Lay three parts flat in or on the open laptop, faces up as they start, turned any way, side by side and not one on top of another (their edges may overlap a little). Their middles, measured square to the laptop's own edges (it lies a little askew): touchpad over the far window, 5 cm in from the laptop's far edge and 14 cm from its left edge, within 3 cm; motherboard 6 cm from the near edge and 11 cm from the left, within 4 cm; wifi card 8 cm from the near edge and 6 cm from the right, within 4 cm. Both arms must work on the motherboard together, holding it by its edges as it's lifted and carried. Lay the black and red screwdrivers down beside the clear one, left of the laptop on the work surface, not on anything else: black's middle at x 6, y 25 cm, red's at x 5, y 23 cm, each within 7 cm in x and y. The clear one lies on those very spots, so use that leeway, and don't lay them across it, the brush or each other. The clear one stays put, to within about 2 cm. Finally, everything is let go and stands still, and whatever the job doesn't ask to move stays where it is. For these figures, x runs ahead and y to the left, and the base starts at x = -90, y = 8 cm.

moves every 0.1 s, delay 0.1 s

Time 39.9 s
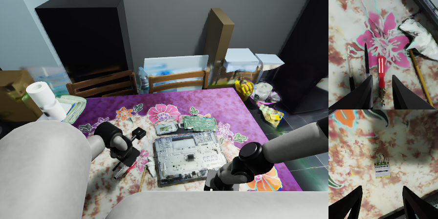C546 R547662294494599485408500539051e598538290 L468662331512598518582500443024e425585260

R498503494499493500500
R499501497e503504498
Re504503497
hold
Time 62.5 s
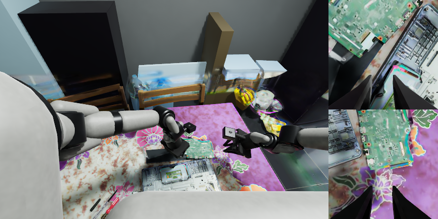C546 R564656341448583523524488596025e608547278 L516658335529596498567478429027e448565298

R494502502488516505500 L498505513497482492500
R494502502489516505500 L498506512497482492500
R491502502489515505500 L497506512497482492500
R490503501489515505500 L497506513497482492500
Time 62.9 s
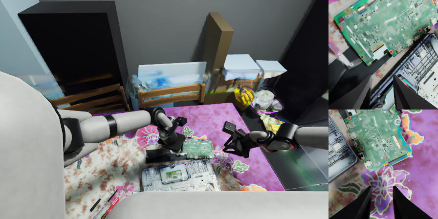C546 R564657342449583522547505588026e608548278 L516659341540592502579467449027e446568296

R490502502489516505500 L497506514497482492500
R491502503489516505500 L498506513496482492500e500502499
R491502503489516505500 L497506513496482492500e500500500
R491503503490516505500 L497505513497483493500
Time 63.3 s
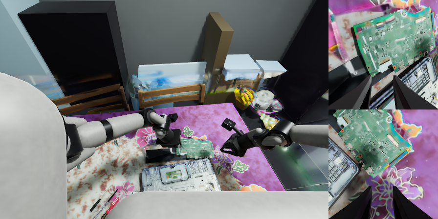C546 R562658343449583521565521573026e607550279 L515660347549587509585455473027e445571294

R493504502490516505500 L499502515498483493500
R495504501490514504500 L499503513498484494500
R496502502493510503500 L497508505497489496500e501499501
R495502503493511503500 L497506501498494498500e502492504
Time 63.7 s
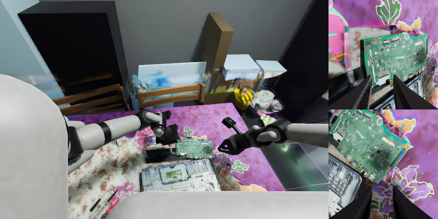C546 R561659344448583521576534555026e606552280 L515660353553583517585447493027e445572294

R495503502490515504500 L500502501
R493504502489516505500 L504497504
R493503502489516505500 L504498503
R493503502489516505500 L504499502e504491505
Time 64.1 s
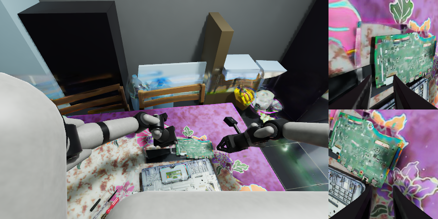C546 R560660345448583521583544533026e605554281 L512662352552584517585448497027e445570294

R493504502489516504500 L504499501e504489507
R493504502488516505500 L502499502
R492503501488515505500 L502499502
R494502501493509503500
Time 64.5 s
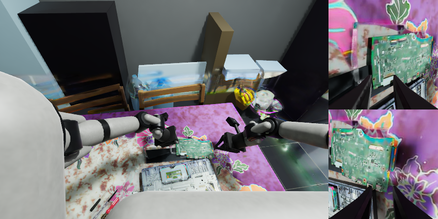C546 R559661346448583521585552506026e604558282 L513661353553583518585447497027e446568296

R495501500498503501500
R496500499
R496499500
R496499500
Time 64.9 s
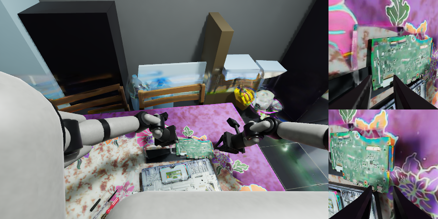C546 R559662346448583520585553499026e603559282 L513661353553583518585447497027e446568296

R496499501
R497499501
R498500500
R498500500
R498500500
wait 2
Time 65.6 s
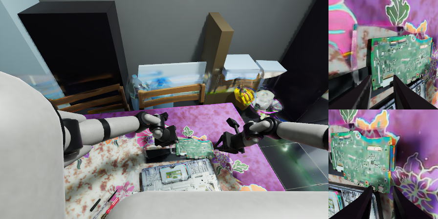C546 R558662345448583520585553499026e603559282 L513661353553583518585447497027e446568296

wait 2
R497512499 L501512499
R493524498500499501500 L503524497
R494525497 L504523497
R497517498 L505518495
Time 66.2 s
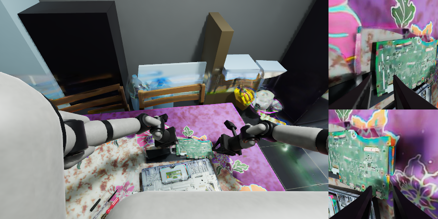C546 R556667345447583520584554499026e601562283 L514666353553583519585447497027e449569296

R499508502 L504510500e510500504
R499505504 L504506501e509497505
R495502503 L508502500
R492501502 L512500500
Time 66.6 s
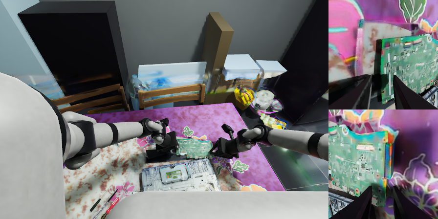C546 R555671345447582520584554499026e599565284 L515671353553583518585447497027e452571297

R494501501501500499495 L509501498500501500495
R495502500500500499495 L504502498500501500495
R495501501500500501492 L502503498500501500492
R495501500500499501492 L504502498500501500493
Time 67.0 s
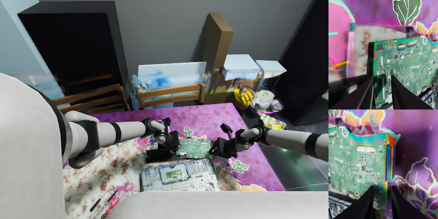C546 R554672345449583521585553499021e598566284 L517671353553583519585447497021e454571298

R495502499500499501492 L505501498500501499492
R495502499500499501492 L505501498500501499493e506496503
R494496500500499502492 L507494498e503492504
R493490500500499502495 L509487499
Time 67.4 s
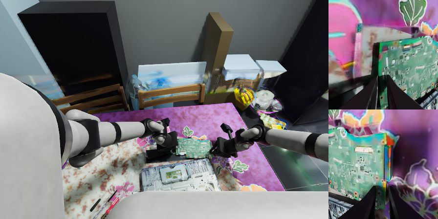C546 R554672346449583521585553499015e598566284 L515672353552583519585448496011e454570298

R494478500497499501495 L508477500497501499500
R492470500495499502500 L509471498494501499500
R493463504495499502500 L509465499494501498500
R493462503495499502500 L509465498494501498500
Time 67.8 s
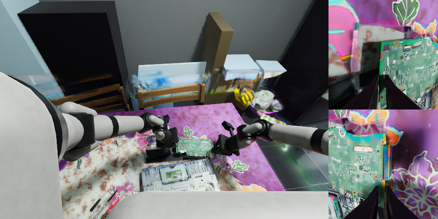C546 R555665345449585517585552495010e600562284 L515665353551585516586449500009e452565300

R492475502497498502500 L509478497496502498500e500484505
R492489501499498503500 L509490497498502498500e504490504
R492497499500499503500 L509497496
R492498498 L509497497
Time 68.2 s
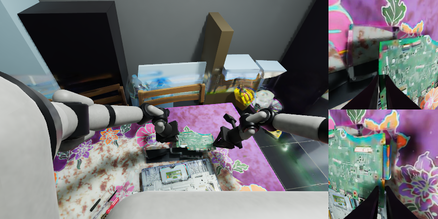C546 R555657347449585514585552494009e601557285 L515657354551585512586449501008e451560301

R493498499 L510497497
R493497499 L510497497
R493497500 L509497497
R494498500 L509498497
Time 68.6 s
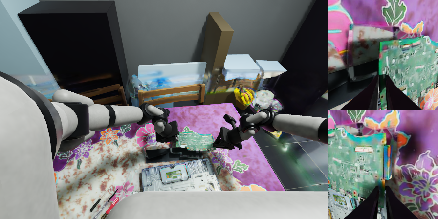C546 R555657346449585514585552494009e602557284 L515657354551585512586449501008e451560301

R494498500 L509497498
R494498500 L509498498
R494498500 L509498497
R494498500 L509498497
R494498500 L508498497
R494498500 L508497497
R494498500 L508498497
R494498500 L509497498
R494498500 L508497498
R488498488500498501500 L502498484500500498500
R482498476500496501500 L496498470500499498500
R478499470499496502500 L491500463499498499500
R477497473500497503500 L490499465499497499500
